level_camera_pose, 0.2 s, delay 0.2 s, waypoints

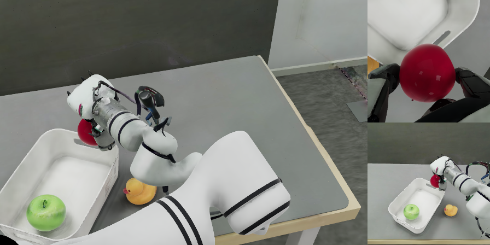R -197 703 667, -3 94 33, -54 -29 79, 72, tips 26 20 157, 23 118 166, 3 66 88, -17 69 82, -36 70 77. Camera 849, 0 72 70, 100 0 0
R451676417497594533446471579072t500500500i500500500m500500500r500500500l500500500

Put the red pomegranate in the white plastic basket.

R440681412498595533449471581029
